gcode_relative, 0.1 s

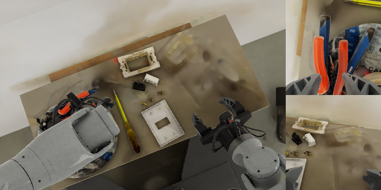R 261 -213 140, 81 11 -58, 15 -99 3, 79. L 394 120 115, 42 9 -90, -87 -23 -43, 26. Camera 119 40 1276, 21 -8 -97, -36 -93 0

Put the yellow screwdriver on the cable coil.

T2 G91 G1 X-0.7 Y-0.4 Z-0.4 A-0.1 B0.2 C0.2 S28.6
